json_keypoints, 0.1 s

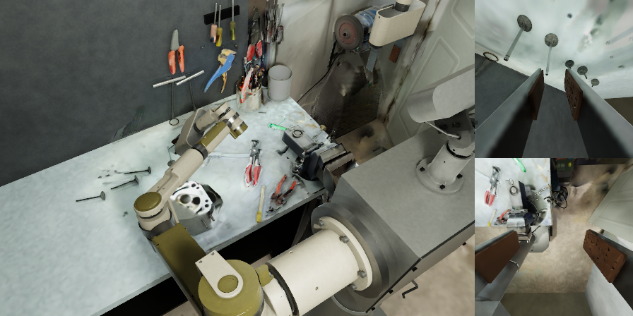R 425 -380 418, -3 1 -100, -2 -100 -1, 84. L 680 235 131, 47 41 -78, -72 69 -7, 26. Camera -121 442 1069, 54 -31 -78, -50 -86 0
{"right": {"points": [428.9, -381.6, 537.9, 426.3, -328.5, 418.4, 424.0, -432.4, 417.5]}, "left": {"points": [624.3, 185.1, 224.6, 663.8, 250.3, 129.2, 696.8, 219.0, 132.4]}}

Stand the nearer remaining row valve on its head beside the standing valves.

{"right": {"points": [429.0, -381.7, 538.0, 426.6, -328.6, 418.5, 424.1, -432.5, 417.6]}, "left": {"points": [644.9, 236.5, 282.2, 675.0, 287.3, 175.2, 710.6, 258.4, 181.5]}}
